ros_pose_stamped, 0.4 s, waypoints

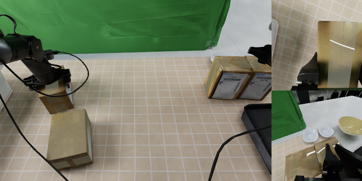R 460 -418 178, 75 -36 -56, -45 -89 -2, 22. L 439 308 66, 25 8 -97, 32 -95 0, 80. Camera 14 1 519, 67 2 -75, 0 -100 -2
right_pose: {position: {x: 0.4595, y: -0.4183, z: 0.1777}, orientation: {x: 0.859, y: -0.206, z: 0.458, w: 0.101}}
right_gripper: {position: 0.0223}
left_pose: {position: {x: 0.4394, y: 0.3079, z: 0.0655}, orientation: {x: -0.979, y: -0.158, z: -0.129, w: 0.019}}
left_gripper: {position: 0.0800}

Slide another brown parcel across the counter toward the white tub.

right_pose: {position: {x: 0.4596, y: -0.4180, z: 0.1777}, orientation: {x: 0.858, y: -0.206, z: 0.459, w: 0.101}}
right_gripper: {position: 0.0217}
left_pose: {position: {x: 0.4206, y: 0.3309, z: 0.0832}, orientation: {x: -0.975, y: -0.186, z: -0.123, w: 0.023}}
left_gripper: {position: 0.0617}
